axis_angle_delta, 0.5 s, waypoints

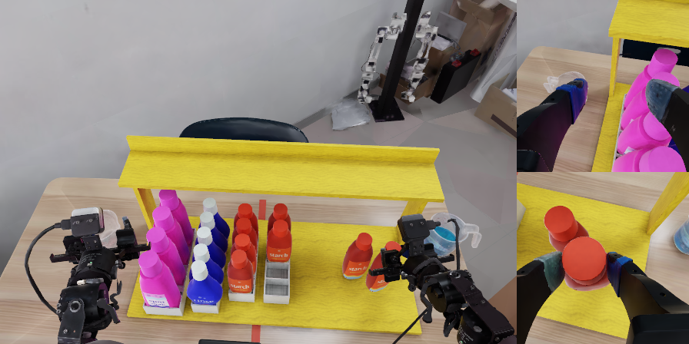R 347 -280 209, 73 18 -66, 24 -97 1, 32. L 322 280 312, 93 18 -31, 19 -98 0, 49. Camera -79 -25 940, 65 4 -76, 5 -100 0

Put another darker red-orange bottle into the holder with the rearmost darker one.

right position: 0.2 17.1 2.8; rotation: -0.02 -0.04 -1.00 18.9; gripper: 0.0
left position: 0.0 0.0 0.0; rotation: 0.30 -0.74 -0.60 0.1; gripper: 4.9
